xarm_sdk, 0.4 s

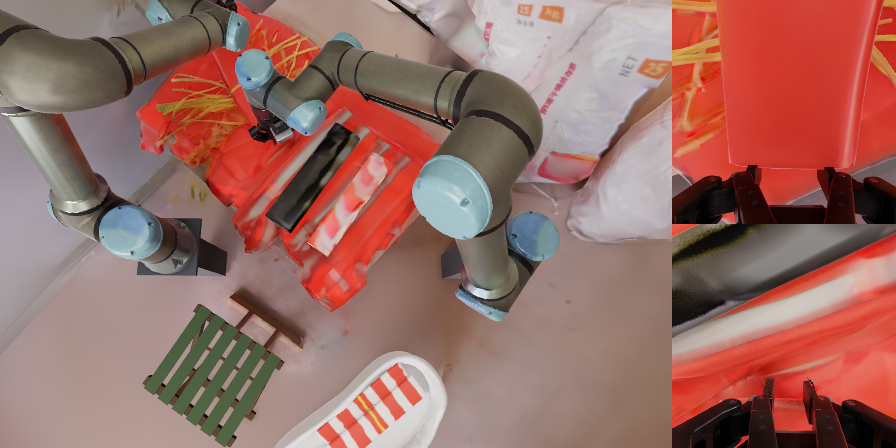R 292 147 88, -1 -1 -100, -50 86 0, 30. L 622 336 85, 16 9 -98, -51 86 -1, 55. Camera -171 -15 1084, 22 0 -98, 1 -100 0
right.set_servo_cartesian([292.4, 147.4, 88.2, -179.9, -0.5, -149.8])
right.set_gripper_position(289)
left.set_servo_cartesian([621.9, 336.4, 85.3, -179.6, 10.3, -149.5])
left.set_gripper_position(536)

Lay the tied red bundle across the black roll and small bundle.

right.set_servo_cartesian([282.1, 137.7, 103.3, -180.0, 0.1, -149.9])
left.set_servo_cartesian([606.0, 324.3, 96.8, -179.8, 9.9, -149.7])
